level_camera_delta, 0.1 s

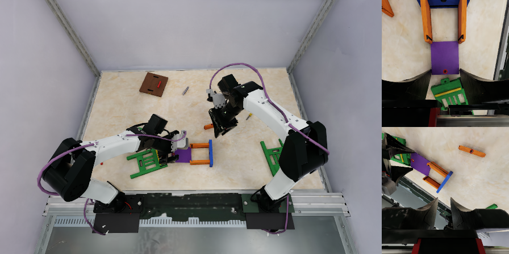R 96 719 367, -39 92 0, 81 35 47, 33. L -100 825 321, 63 78 2, 1 2 -100, 77. Camera 862, -2 88 48, 100 3 0

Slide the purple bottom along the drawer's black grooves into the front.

R503500500499528479499 L500500500500500500488
